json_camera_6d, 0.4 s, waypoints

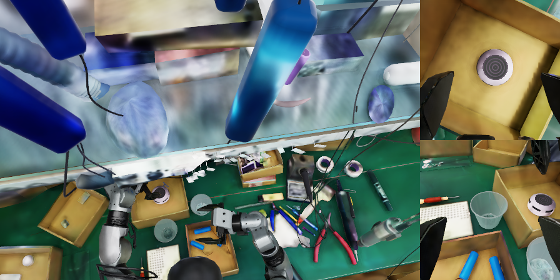R -30 255 893, -94 13 31, 5 -87 49, 81. L -194 151 985, 42 17 89, 60 69 -41, 81. Camera 1053, -2 -49 -87
{"right": {"position": [-0.030, 0.255, 0.893], "rotation": [-0.334, -0.477, -0.813, 0.047, -0.870, 0.492], "gripper": 0.081}, "left": {"position": [-0.194, 0.151, 0.985], "rotation": [0.684, -0.705, -0.188, 0.597, 0.689, -0.411], "gripper": 0.081}}

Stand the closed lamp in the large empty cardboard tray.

{"done": true}
